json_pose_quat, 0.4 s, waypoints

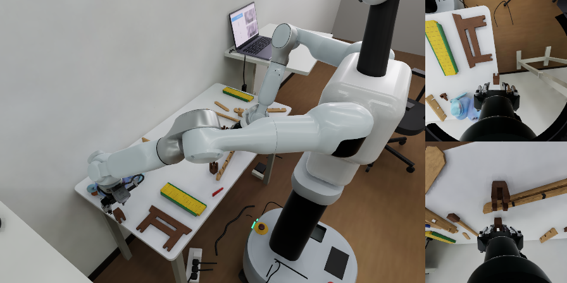R 548 -154 34, 69 -14 -71, 19 98 0, 30. L 627 526 95, 26 -4 -97, 15 99 0, 47. Camera -2 800 962, 41 -62 -67, -84 -55 0
{"right": {"position": [0.548, -0.154, 0.034], "rotation": [0.382, 0.088, 0.919, -0.038], "gripper": 0.030}, "left": {"position": [0.627, 0.526, 0.095], "rotation": [0.132, 0.075, 0.988, -0.008], "gripper": 0.047}}

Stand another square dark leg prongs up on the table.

{"right": {"position": [0.547, -0.154, 0.033], "rotation": [0.382, 0.088, 0.919, -0.037], "gripper": 0.000}, "left": {"position": [0.625, 0.527, 0.094], "rotation": [0.131, 0.074, 0.989, -0.008], "gripper": 0.048}}
